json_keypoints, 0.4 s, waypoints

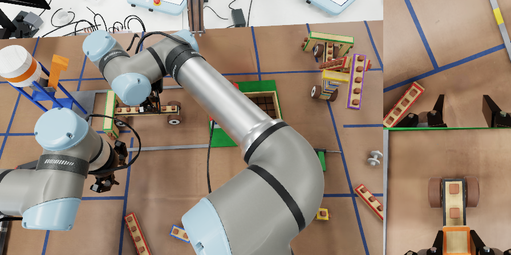R 610 148 87, 1 -23 -97, -100 -3 -1, 31. L 358 221 149, 0 0 -100, 93 -36 0, 47. Camera 192 -19 828, 41 5 -91, 0 -100 -5
{"right": {"points": [608.6, 175.5, 204.1, 635.4, 148.3, 87.6, 584.7, 147.0, 87.3]}, "left": {"points": [358.7, 220.6, 268.8, 389.3, 208.7, 148.7, 327.2, 233.1, 149.0]}}

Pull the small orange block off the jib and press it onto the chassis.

{"right": {"points": [608.5, 175.1, 198.3, 619.7, 147.5, 81.6, 599.5, 147.0, 81.5]}, "left": {"points": [358.7, 220.6, 268.9, 389.4, 208.7, 148.7, 327.2, 233.1, 149.0]}}
